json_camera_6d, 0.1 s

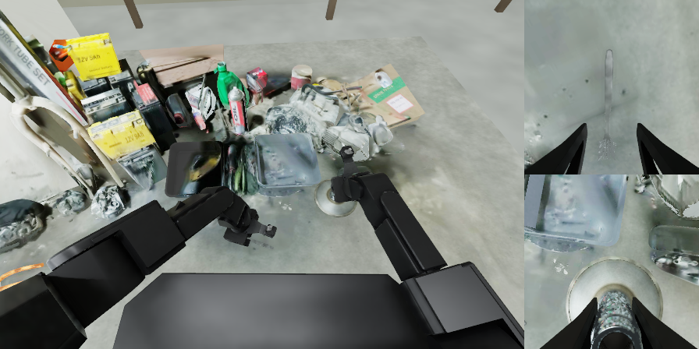R 226 36 685, -9 4 99, 98 -18 10, 34. L -42 188 721, 21 57 79, -32 80 -50, 49. Base. Camera 780, 0 -53 -85
{"right": {"position": [0.226, 0.036, 0.685], "rotation": [-0.182, -0.983, 0.026, 0.979, -0.179, 0.099], "gripper": 0.034}, "left": {"position": [-0.042, 0.188, 0.721], "rotation": [0.922, 0.148, -0.357, -0.322, 0.805, -0.499], "gripper": 0.049}, "base": [0.000, 0.000, 0.000]}

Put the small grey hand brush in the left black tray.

{"right": {"position": [0.226, 0.036, 0.685], "rotation": [-0.184, -0.983, 0.025, 0.979, -0.180, 0.098], "gripper": 0.000}, "left": {"position": [-0.040, 0.192, 0.726], "rotation": [0.921, 0.151, -0.358, -0.325, 0.804, -0.497], "gripper": 0.049}, "base": [0.000, 0.000, 0.000]}
